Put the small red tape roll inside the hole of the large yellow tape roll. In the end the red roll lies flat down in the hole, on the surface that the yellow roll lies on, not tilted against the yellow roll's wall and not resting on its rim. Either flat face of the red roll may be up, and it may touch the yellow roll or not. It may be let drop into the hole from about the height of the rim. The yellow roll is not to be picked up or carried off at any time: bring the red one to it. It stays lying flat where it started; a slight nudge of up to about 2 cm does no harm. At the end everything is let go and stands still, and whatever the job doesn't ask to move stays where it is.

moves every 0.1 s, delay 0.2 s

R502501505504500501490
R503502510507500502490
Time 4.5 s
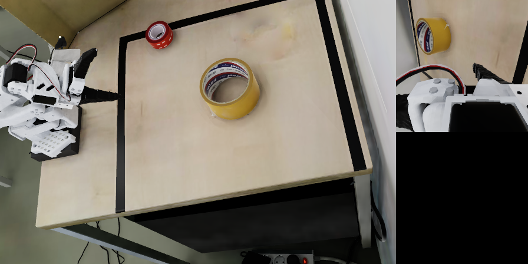C559 R418635343570571505429570493114

R504503519512499504484
R505503525515499505489
R505504529515499507484
R504504531515499507489
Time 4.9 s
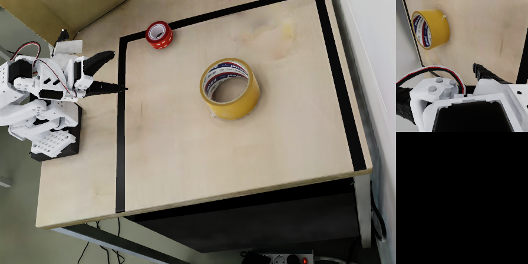C559 R420636348568572514427568504099

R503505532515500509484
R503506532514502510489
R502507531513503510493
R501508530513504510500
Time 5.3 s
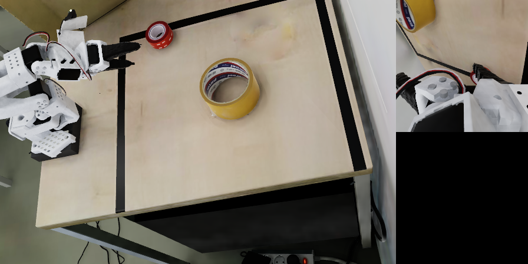C559 R422638361560574530420556521080

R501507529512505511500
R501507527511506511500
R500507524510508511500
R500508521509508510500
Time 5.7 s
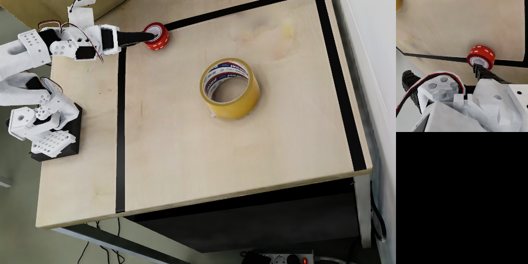C559 R423641373551576540415537538076

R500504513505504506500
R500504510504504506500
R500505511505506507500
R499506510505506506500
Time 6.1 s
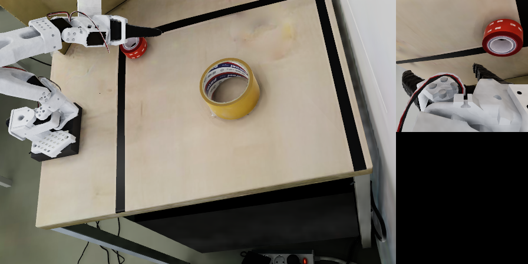C559 R423643380547577544417522551076

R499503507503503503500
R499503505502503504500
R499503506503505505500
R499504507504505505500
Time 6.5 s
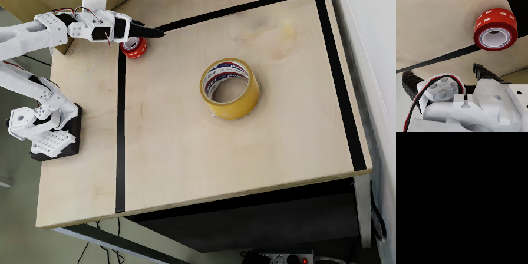C559 R423645383544578545420512559076

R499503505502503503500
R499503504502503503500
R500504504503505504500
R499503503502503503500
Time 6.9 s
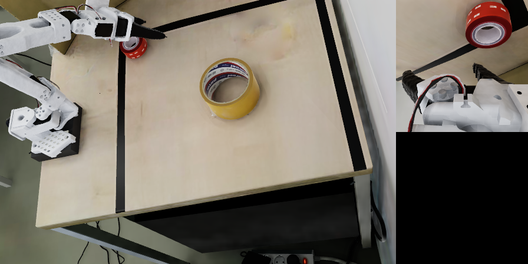C559 R423646385542578545424504565076

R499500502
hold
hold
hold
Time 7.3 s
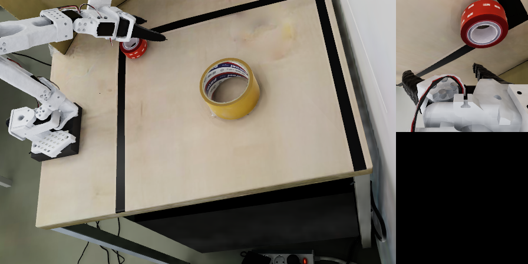C559 R423647386542579545427500568076

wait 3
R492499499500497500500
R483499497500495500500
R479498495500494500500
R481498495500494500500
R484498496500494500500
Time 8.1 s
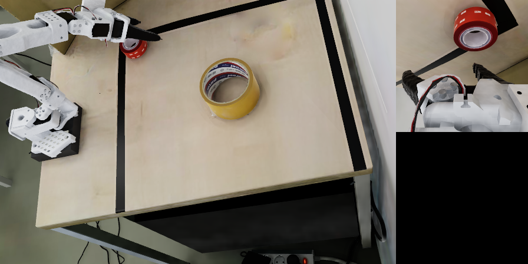C559 R419647386540579548423500564076

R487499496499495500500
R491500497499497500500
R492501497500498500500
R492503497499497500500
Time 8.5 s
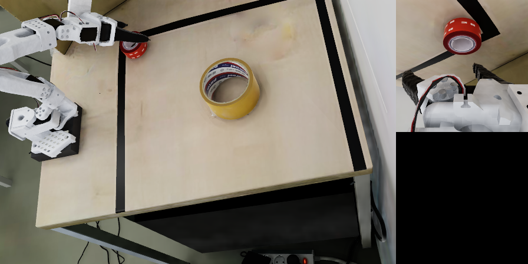C559 R414646385537578551420500559076

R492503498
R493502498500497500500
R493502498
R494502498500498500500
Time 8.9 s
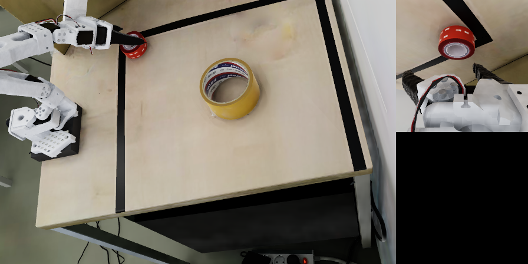C559 R411646384535578551417500556076

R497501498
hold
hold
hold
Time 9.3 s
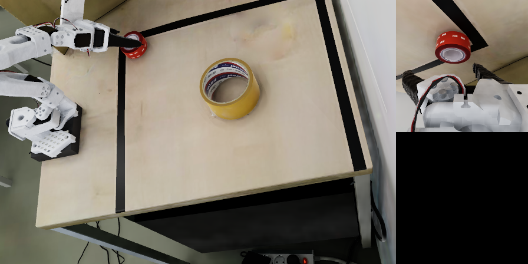C559 R408647384533579552416500554076

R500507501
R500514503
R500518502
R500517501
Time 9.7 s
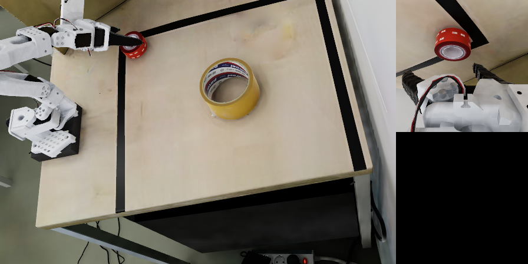C559 R409648385534577554416500554076

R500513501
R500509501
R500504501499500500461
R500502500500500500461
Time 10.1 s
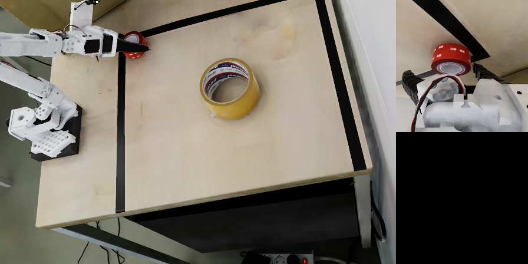C559 R409654385533578553416500554076

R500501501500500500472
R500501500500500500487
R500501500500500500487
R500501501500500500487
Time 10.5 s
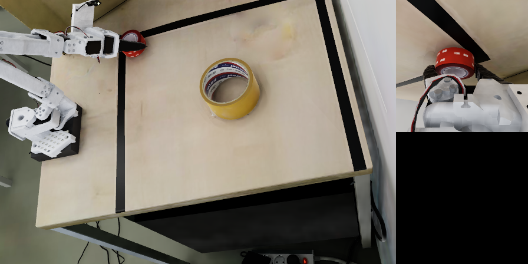C559 R409654385533578552416500554051

R502491498499501500490
R505480497500503500490
R516471491502509499490
R526468485502515498490
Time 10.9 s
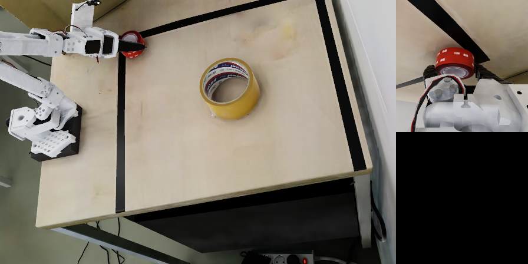C559 R409653385532580551416500554051

R530473481502518498490
R530479481502518498490
R520487487501512499490
R521489486501512499490
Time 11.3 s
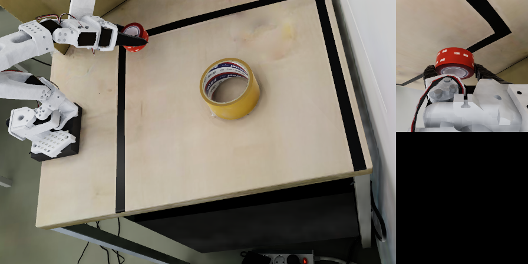C559 R418643379542579544428500569051

R526490480500516499490
R520492485500512499490
R520495484499512500490
R526495479500515500490
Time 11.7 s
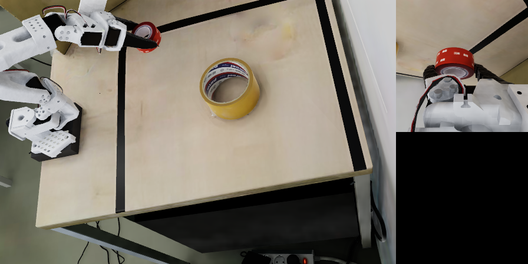C559 R427638373551577537441500581051

R522495482500513500490
R522497482499512501490
R527497478500514500490
R526498478500513500490
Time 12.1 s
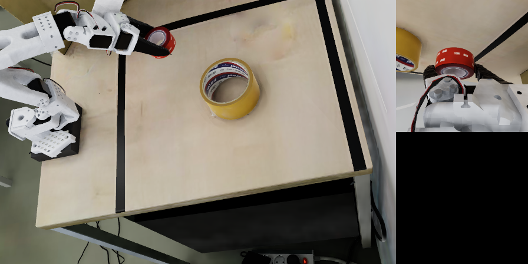C559 R434637368556577530453500588051

R526499478500512500490
R528501477500512500490
R528501476500512500490
R516500485500507501490
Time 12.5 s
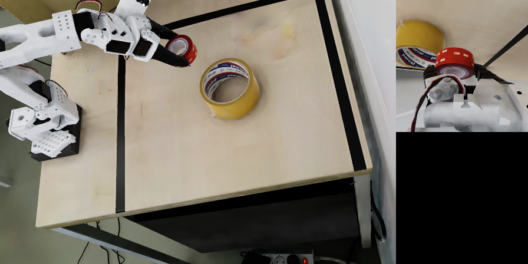C559 R445636360560577520469500595051

R514501487500506500490
R516502485500506500490
R516502484500507500490
R514501487500505500490
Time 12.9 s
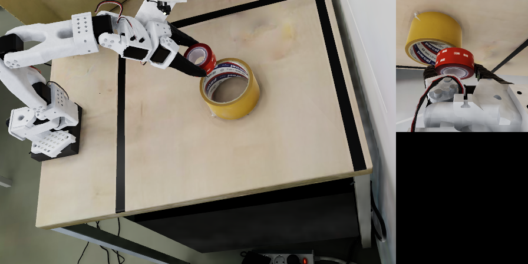C559 R454637353562578512480500598051

R509501490500504500490
R507501491500503500490
R506501492500503500490
R506502492500503500490
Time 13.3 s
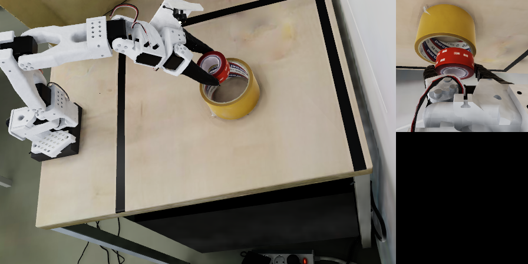C559 R459638350563578509486500599051

R506501492
R506501492500503500490
R506501492500503500490
R504501493
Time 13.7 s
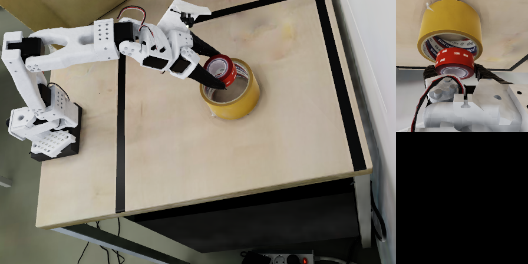C559 R461639348563577507488500599051

R502500494
R500499496
R500499496
R500499496
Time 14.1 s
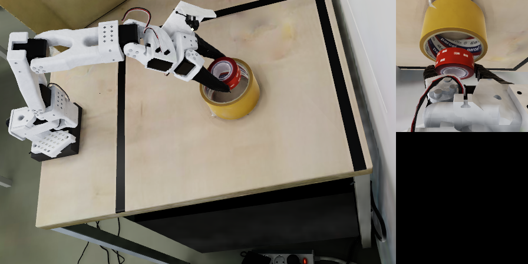C559 R463640347563577506490500599051

R500499496
R500499497
R500499498
hold
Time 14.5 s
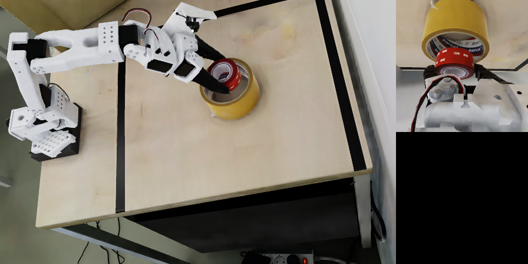C559 R463640346563578506490500600051

hold
R498506502
R496512505500499501490
R497513504
R499511503
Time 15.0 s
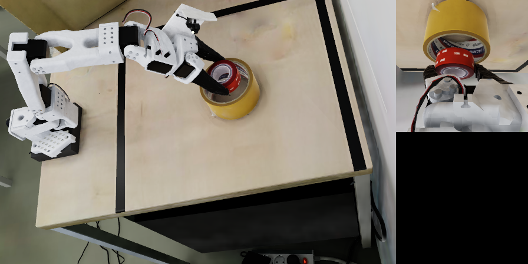C559 R462641346562578506491500600051

R499508502500499500520
R499503502500499500520
R500501502500499499516
R500501502
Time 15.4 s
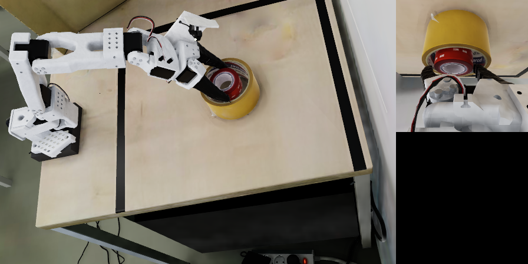C559 R462644346562578505491500600060

R500501502
R500501502
hold
R498490501
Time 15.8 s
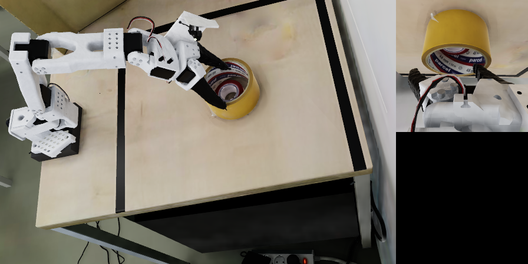C559 R462644346562578506491500600069

R497479501
R486475500
R476475499
R479485500
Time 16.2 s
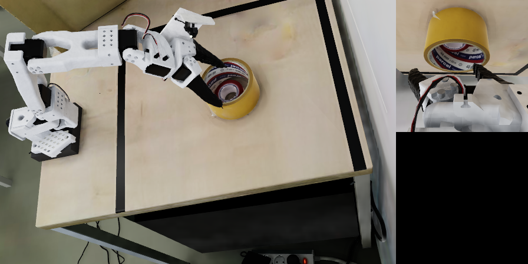C559 R460640346562578506491500600069

R488495500
R491499501
R492497501
R492498501
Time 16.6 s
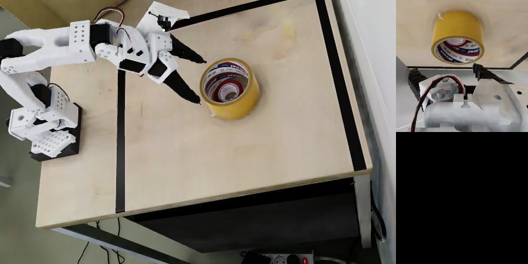C559 R454635345563578506491500600069

R492498501
R495498501
R498499501
hold
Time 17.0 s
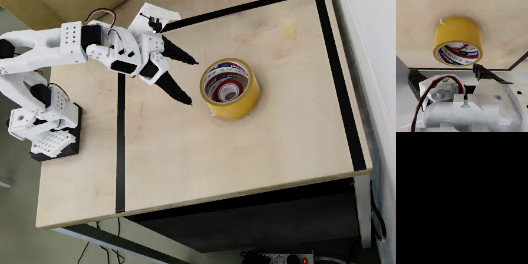C559 R451634345562578506491500600069

hold
hold
hold
hold
hold
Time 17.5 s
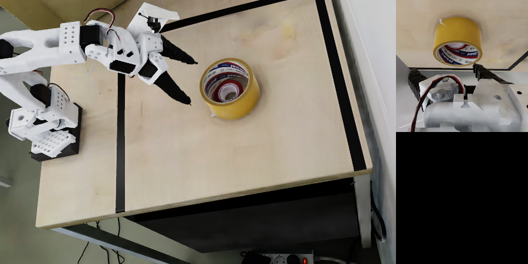C559 R451634345562578506491500600069

hold
hold
hold
hold
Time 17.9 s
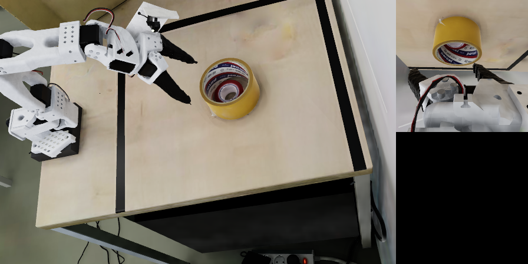C559 R451634345562578506490500600069

hold
hold
hold
hold
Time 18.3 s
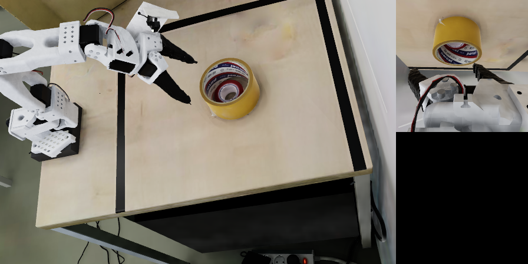C559 R451634345562578506490500600069

hold
hold
hold
hold
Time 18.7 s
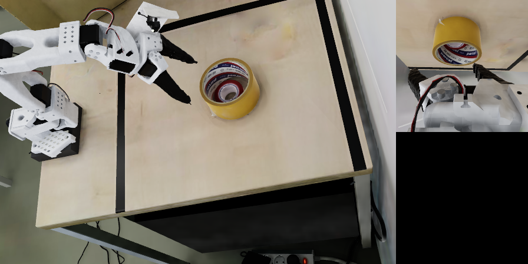C559 R451634345562578506490500600069

done
